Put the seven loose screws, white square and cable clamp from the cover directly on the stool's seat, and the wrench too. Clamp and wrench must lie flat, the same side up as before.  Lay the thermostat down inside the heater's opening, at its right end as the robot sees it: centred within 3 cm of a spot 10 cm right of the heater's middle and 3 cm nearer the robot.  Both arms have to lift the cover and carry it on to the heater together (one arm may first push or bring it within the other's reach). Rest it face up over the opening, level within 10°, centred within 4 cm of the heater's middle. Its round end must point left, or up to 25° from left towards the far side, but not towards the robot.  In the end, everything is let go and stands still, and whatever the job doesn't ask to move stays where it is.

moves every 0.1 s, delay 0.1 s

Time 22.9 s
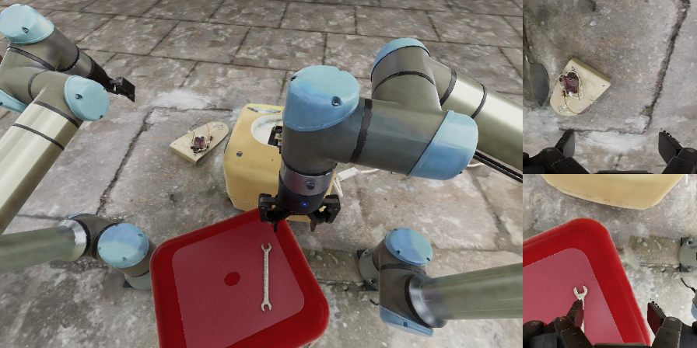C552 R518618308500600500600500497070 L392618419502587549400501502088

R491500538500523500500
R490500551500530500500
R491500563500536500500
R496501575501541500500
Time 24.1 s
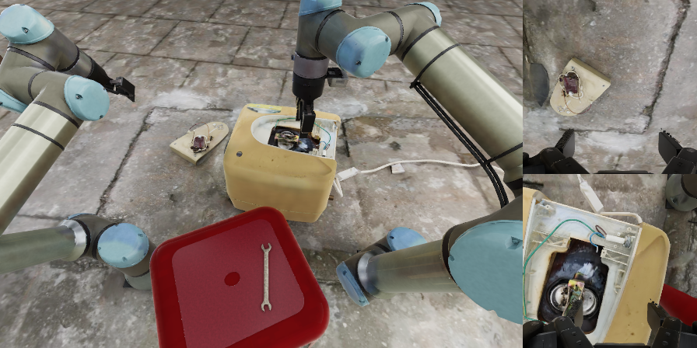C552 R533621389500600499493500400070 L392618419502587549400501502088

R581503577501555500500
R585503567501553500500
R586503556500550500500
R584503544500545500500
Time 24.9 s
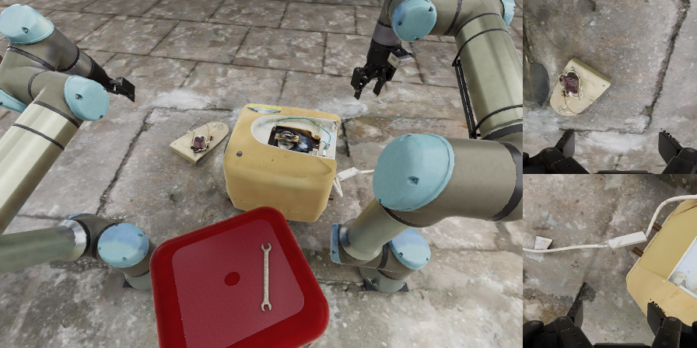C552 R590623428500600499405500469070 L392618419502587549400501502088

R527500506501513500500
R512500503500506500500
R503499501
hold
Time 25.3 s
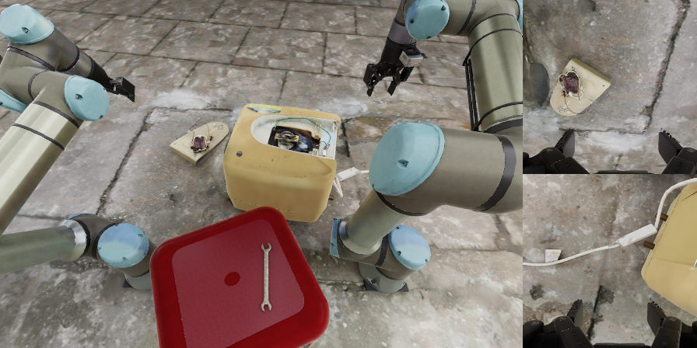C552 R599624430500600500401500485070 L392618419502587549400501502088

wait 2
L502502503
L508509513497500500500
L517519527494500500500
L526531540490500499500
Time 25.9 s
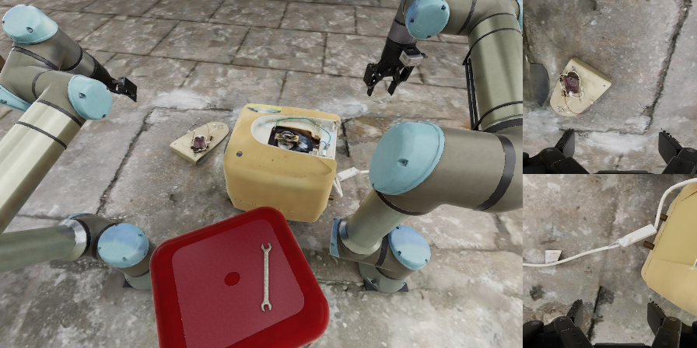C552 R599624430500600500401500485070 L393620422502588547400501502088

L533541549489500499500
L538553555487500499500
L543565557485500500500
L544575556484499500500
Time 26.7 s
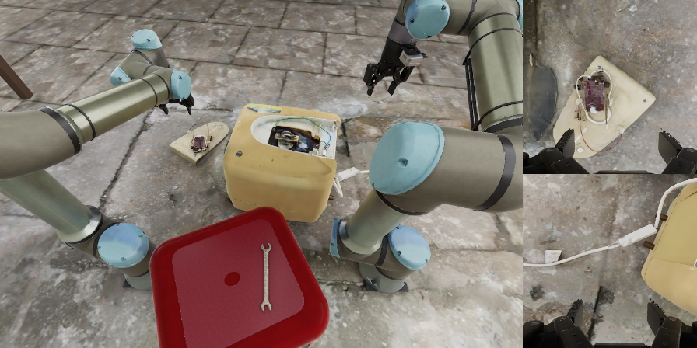C552 R599624430500600500401500485070 L421666457502599514400502499088

L527572520489499501500
L519557514492499501500
L512536508495499501500
L505516503
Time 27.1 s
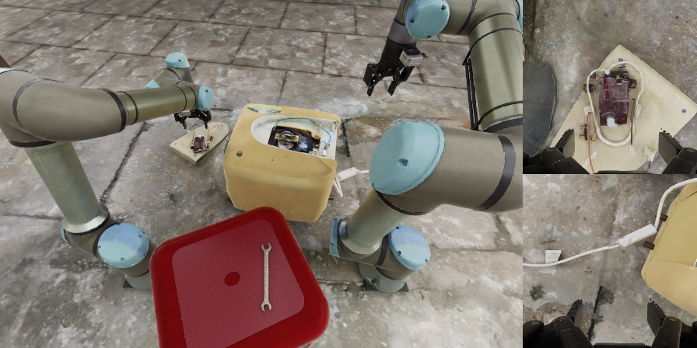C552 R599624430500600500401500485070 L430691464500600501400500498088

L502504501
hold
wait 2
L500505497
L500510493
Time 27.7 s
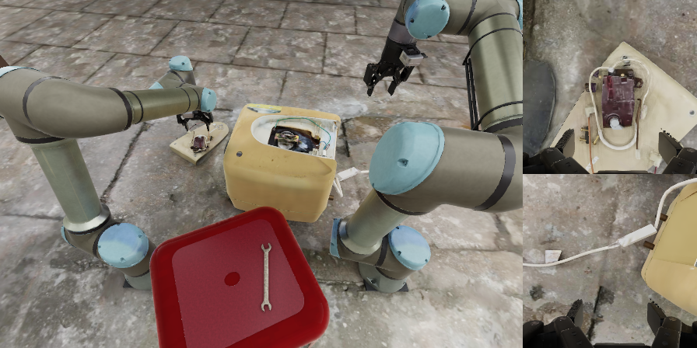C552 R599624430500600500401500485070 L431693464500600500400500497088

L500514490500501500500
L500514490
L500513491
L499511492
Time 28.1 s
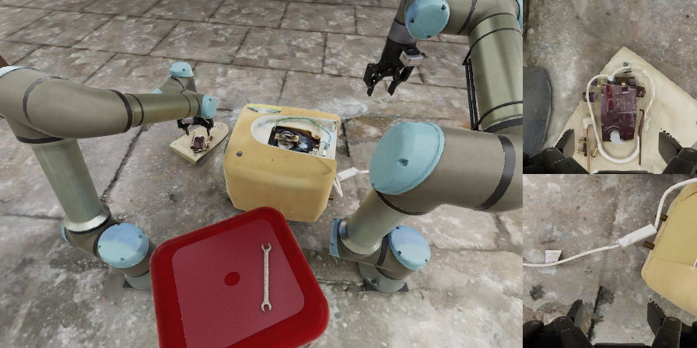C552 R599624430500600500401500485070 L430698461500600500400500498088

L500511495
L500513498
L500516499
L500518499
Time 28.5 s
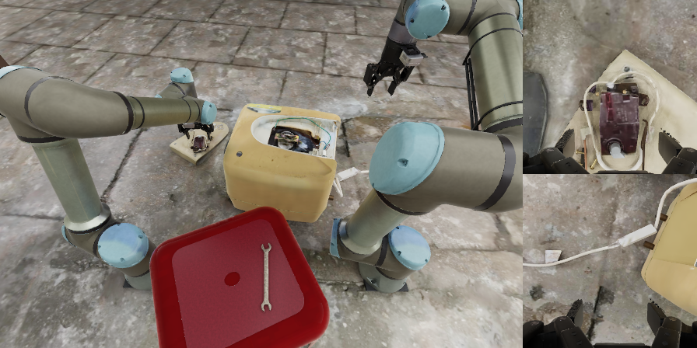C552 R599624430500600500401500485070 L430703460500600500400500498088

L500517498
L500515499
L499509499
L500504500
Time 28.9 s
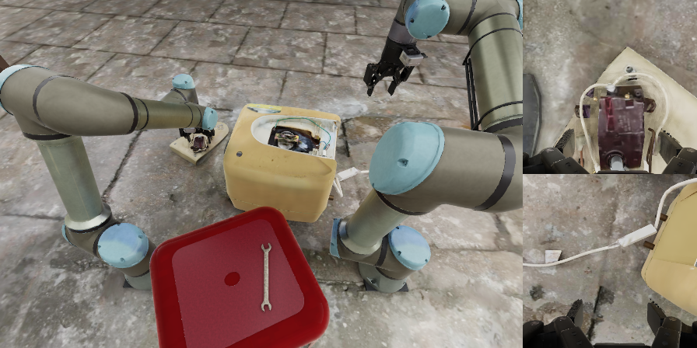C552 R599624430500600500401500485070 L430708459500600500400500498088

L500500499500501500460
L500500499500501500460
L499500499500500500460
L500500500500500500460
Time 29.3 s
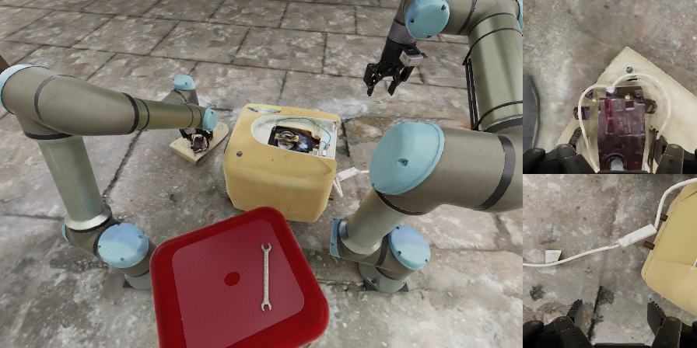C552 R599624430500600500401500485070 L430709459500600500400500499067

L499500500500500500460
L500500500500500500460
L500500500500500500460
hold
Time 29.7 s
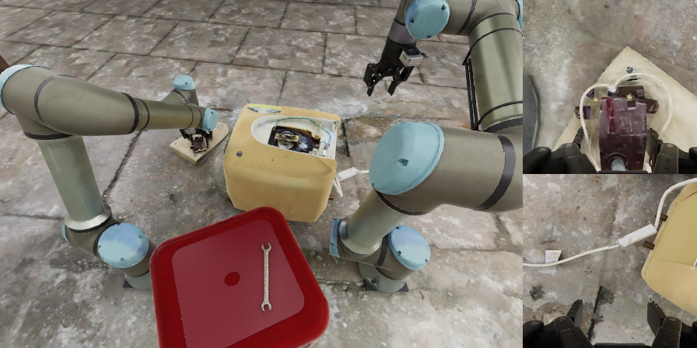C552 R599624430500600500401500485070 L430709459500600500400500498064

hold
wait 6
L500488500
L500476500
L505455495500497500490
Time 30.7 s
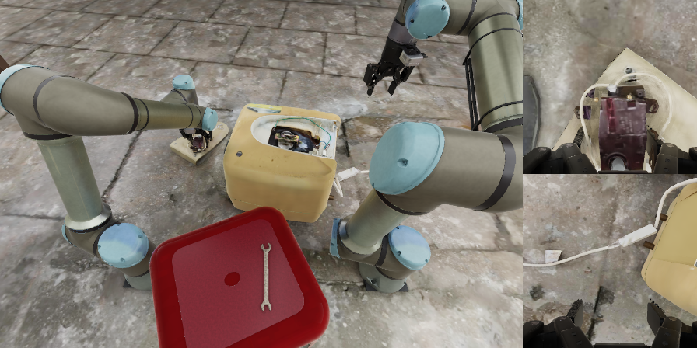C552 R599624430500600500401500485070 L430707459500600500400500499064

L510445491500494500490
L518438483500489499490
L522440479500487499490
L524442475500485500490
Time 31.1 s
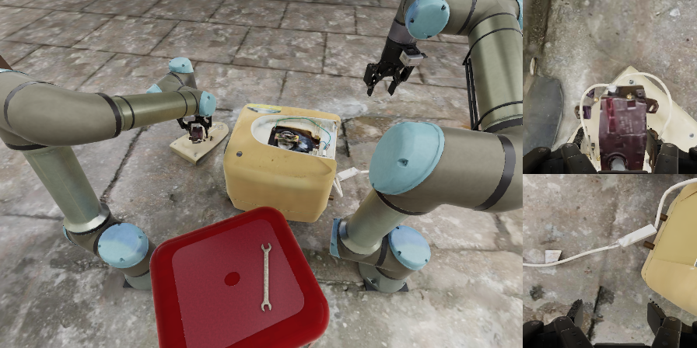C552 R599624430500600500401500485070 L434688455500600499401500490064

L524442476501485500490
L524442476501485500490
L524442476501485500490
L524442476500485500490
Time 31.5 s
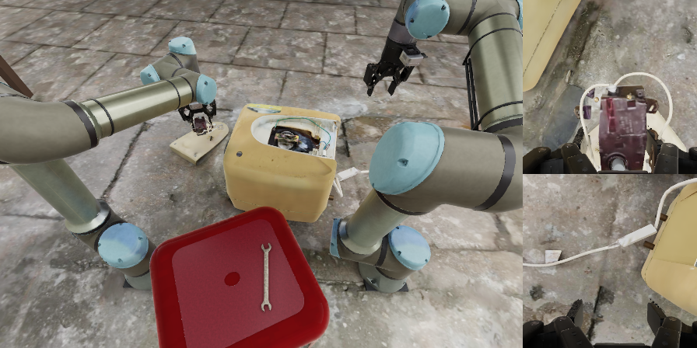C552 R599624430500600500401500485070 L443667446500600500404500471064

L524442476500485500490
L524442475500485500490
L525442475500485500490
L524443475500485500490
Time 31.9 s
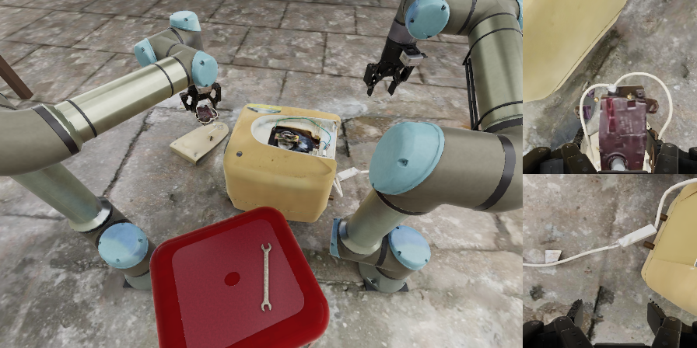C552 R599624430500600500401500485070 L451646436500600500411500454064

L524442475500485499490
L520450478500487500490
L517458482501490500490
L510478491500495500490
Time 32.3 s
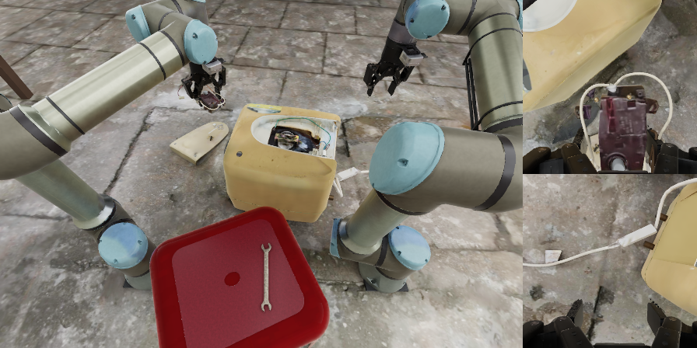C552 R599624430500600500401500485070 L459627428500600500421500439064

L505491496
hold
hold
hold
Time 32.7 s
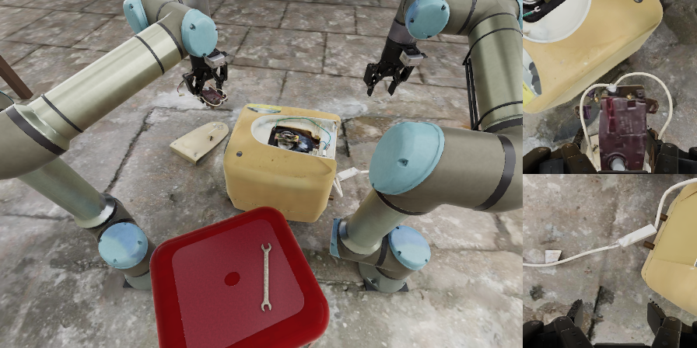C552 R599624430500600500401500485070 L461623426500600500423500436064

L505500501500499500490
L521500501500497500490
L543501500500494500490
L566502498500491500490
L583505493500489500490
L595507486500487500490
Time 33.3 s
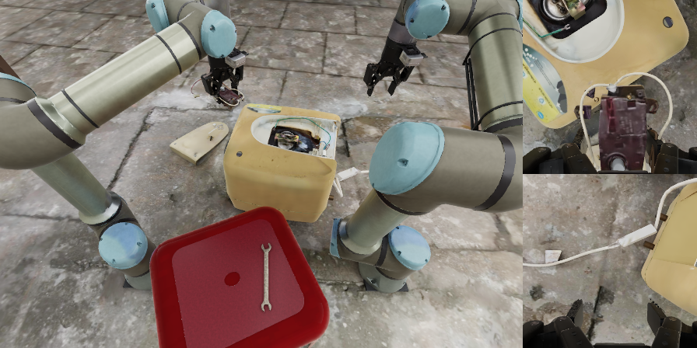C552 R599624430500600500401500485070 L477623426500600499428500430064

L602510477500486500490
L604513469500486500490
L601515463500487500490
L592516459501488500490
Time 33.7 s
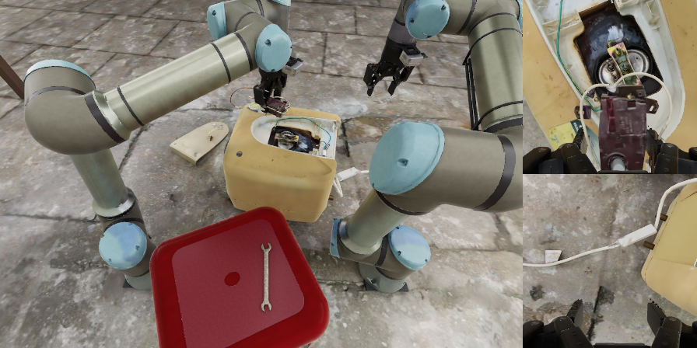C552 R599624430500600500401500485070 L514627417500600499441500419064

L578514460501489500490
L559512465500492500490
L537508477500495500490
L516505489
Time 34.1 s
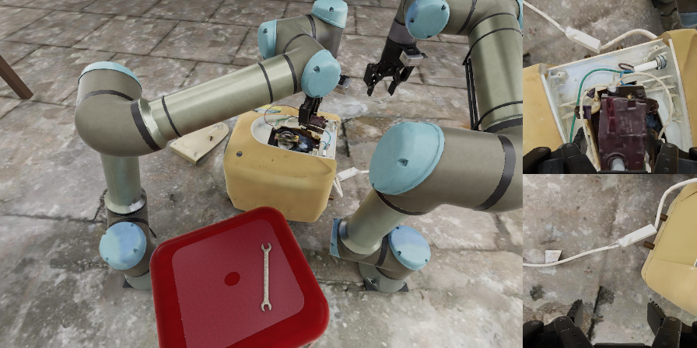C552 R599624430500600500401500485070 L540632403500600500452500412064

L504502497
hold
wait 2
L501506500
L501512501
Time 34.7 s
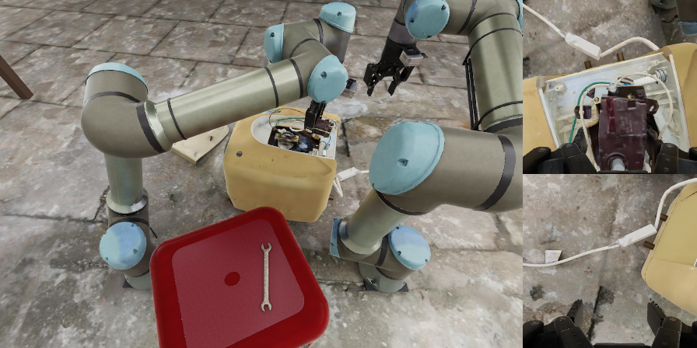C552 R599624430500600500401500485070 L542633401500600500453500412064

L501516501499499500490
L500517501
L500516501
L500517501
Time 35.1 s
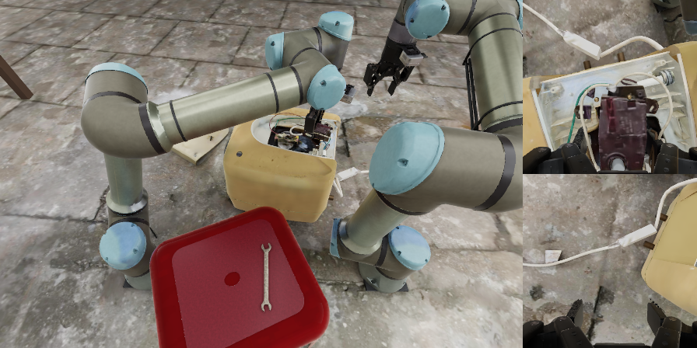C552 R599624430500600500401500485070 L543638401500600499453499411064

L500516501
L499511500
L499507500
L499504500
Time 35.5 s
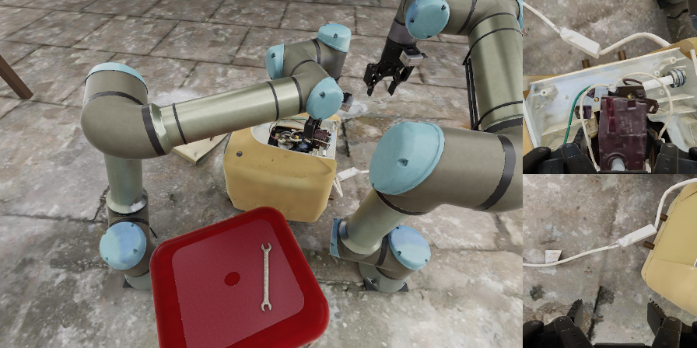C552 R599624430500600500401500485070 L543644402500600499454499411064

L500504500
hold
L500499500500499500517
L500499500500499500517
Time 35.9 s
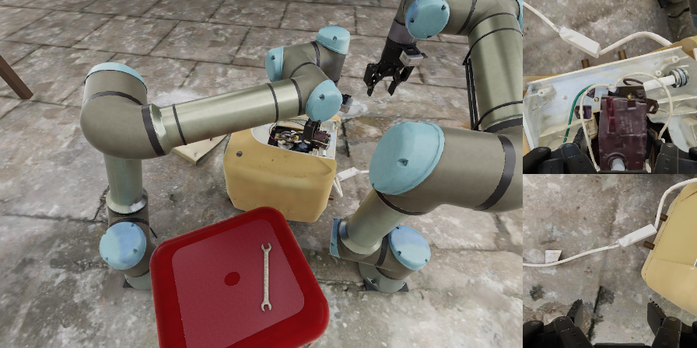C552 R599624430500600500401500485070 L543645402500600499454499411064

L500499500500500500517
L500499500500500500513
hold
hold
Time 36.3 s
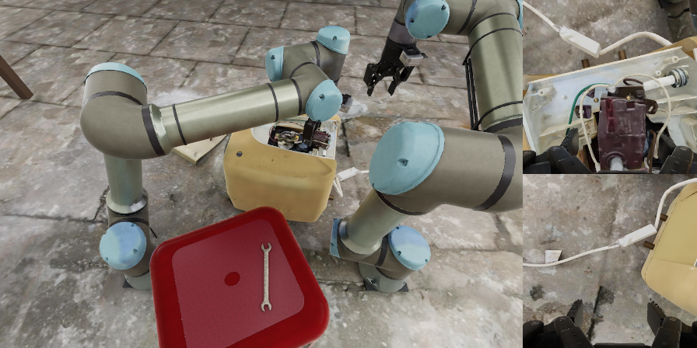C552 R599624430500600500401500485070 L543645402500600499454499411081

hold
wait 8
L500490500
L500481500
L499464501
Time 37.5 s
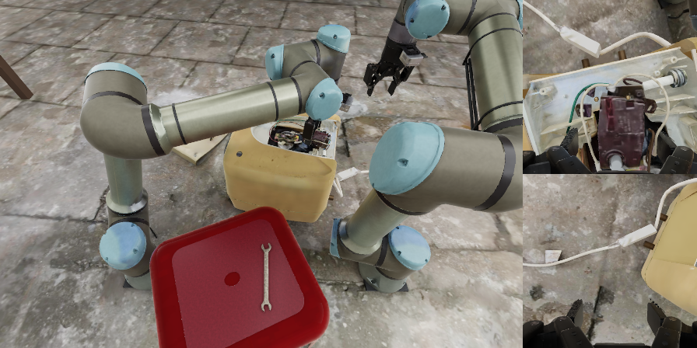C552 R599624430500600500401500485070 L543643402500600499454499411081

L497456502
L484454507
L471461513
L465471515500501500460
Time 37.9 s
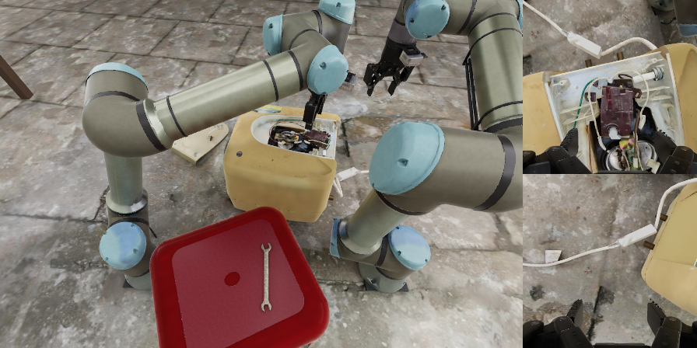C552 R599624430500600500401500485070 L540628403500600499454499411081

L469474513500501500460
L482486507500500500460
L492494503500500500474
L500500500500500500490
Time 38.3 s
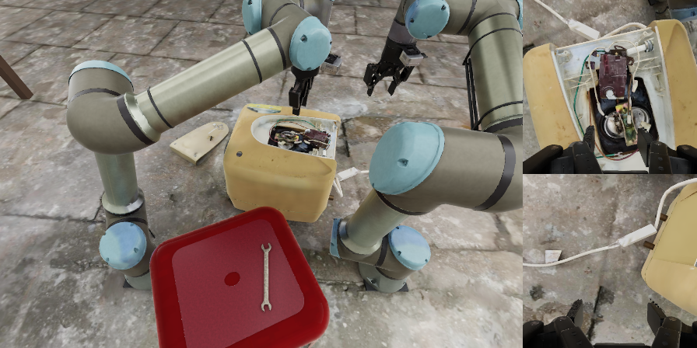C552 R599624430500600500401500485070 L530620407500600499454499411044

hold
hold
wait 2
L493503509500499500500
L472510531500495500500
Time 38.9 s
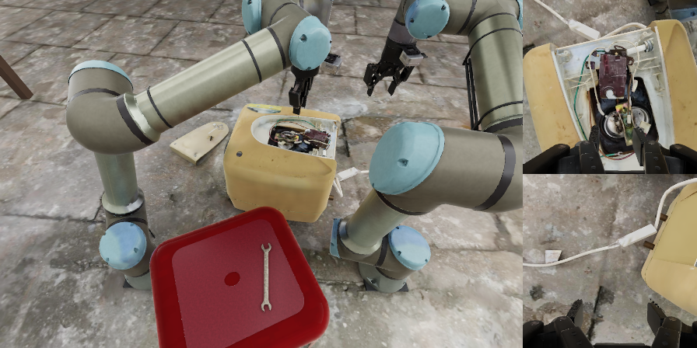C552 R599624430500600500401500485070 L530620407500600499454499411039

L441518559500491500500
L410525578501487500500
L389530582501485500500
L377533575501484500500
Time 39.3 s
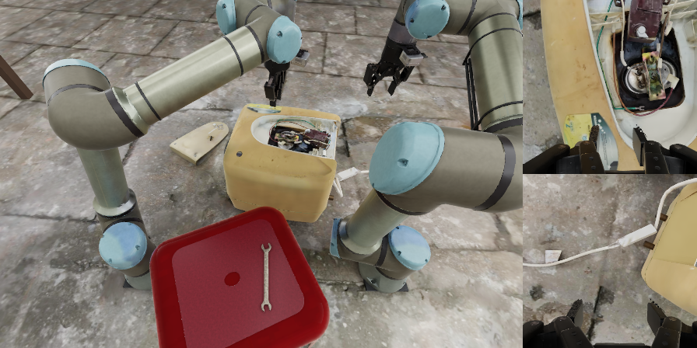C552 R599624430500600500401500485070 L508627428499600500465499406039

L380531559500485499500
L398525540500488500500
L432516522500492500500
L469507509500497500500
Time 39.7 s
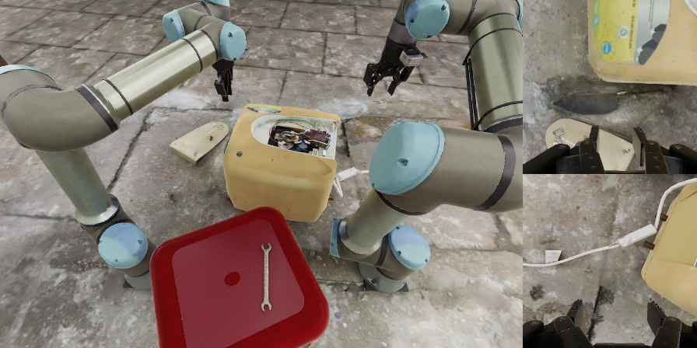C552 R599624430500600500401500485070 L468638449500600500482500402039

L492501502
hold
hold
hold
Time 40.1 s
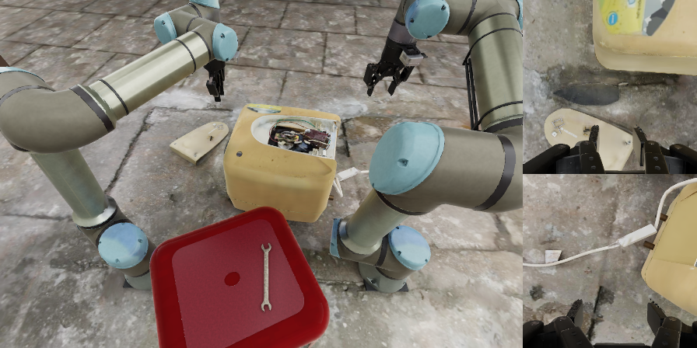C552 R599624430500600500401500485070 L463639450500600499483499401039

L498508505500499500500
L496533518499497499500
L490569535498495498500
L481602546496494497500
L469620546496493496500
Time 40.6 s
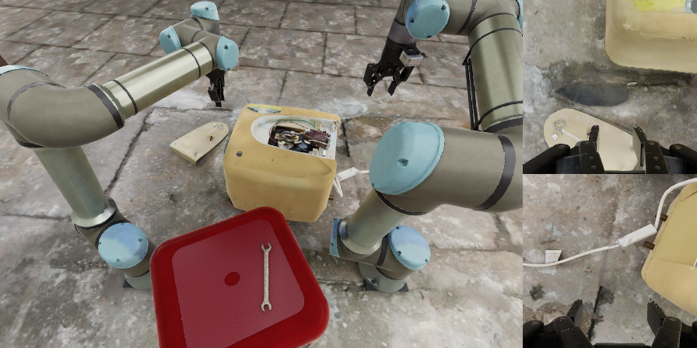C552 R599624430500600500401500485070 L461654458502600498487498401039

L460625539496492496500
L456617527496492496500
L460596516497493497500
L472563506498496497500
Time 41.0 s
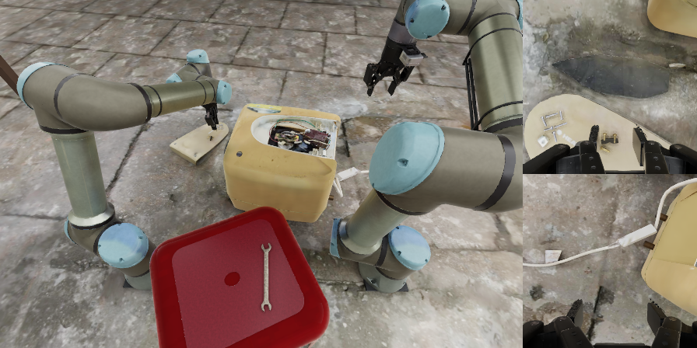C552 R599624430500600500401500485070 L447697472507600494497494400039

L486528501
L496508500
hold
hold
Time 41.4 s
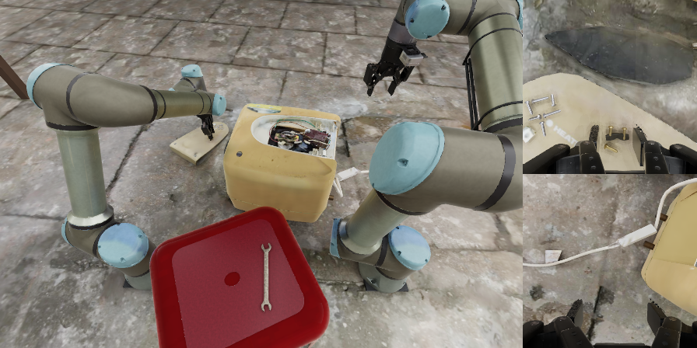C552 R599624430500600500401500485070 L442708472509599493499493400039

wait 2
L500501499
L499501498
L499501497499500501500
L499501498
hold
L501501500
L501502500
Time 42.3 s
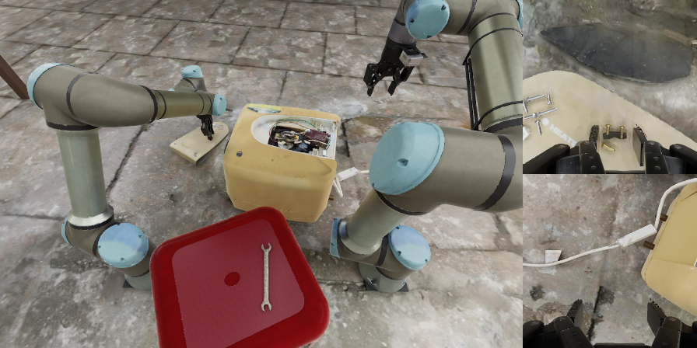C552 R599624430500600500401500485070 L441708472509599492499492400039

L501502500
L500502500
L500502499
L500503499
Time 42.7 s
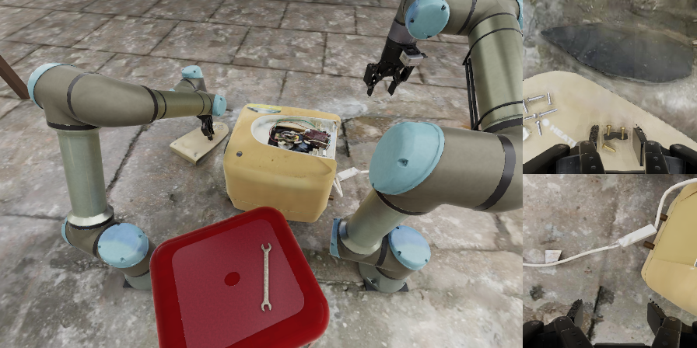C552 R599624430500600500401500485070 L441709472509599492499492400039

L500503499
L500502500
L500502500
L501502500
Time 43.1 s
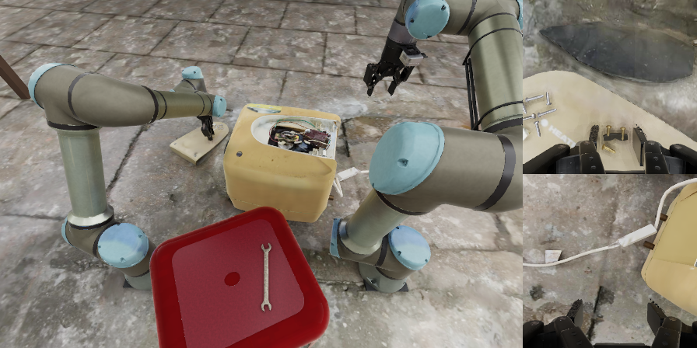C552 R599624430500600500401500485070 L441710472509599492499492400039

L501502500
L500502500
L500502499
L500502499
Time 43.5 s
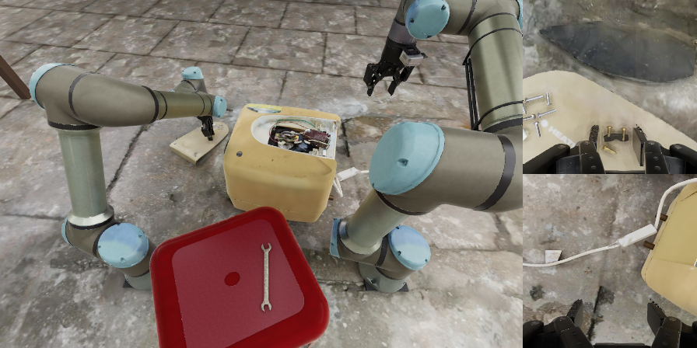C552 R599624430500600500401500485070 L441710472509599492499492400039

L500502499
L501502500
L500503500
L500503500
